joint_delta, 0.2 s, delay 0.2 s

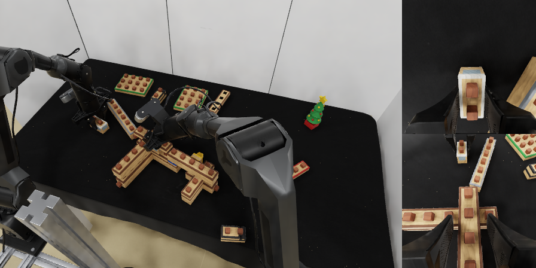R joints 47 120 -74 65 21 -86, 307 108 107, 19 68 -71, 96 -27 0, 47. L joints 6 115 -66 -1 43 -68, 352 350 26, 0 0 -100, 97 -26 0, 31. Camera -133 -193 736, 60 20 -77, 32 -95 0

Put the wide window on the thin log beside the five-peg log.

R459392569430538559501 L470440457501597508469
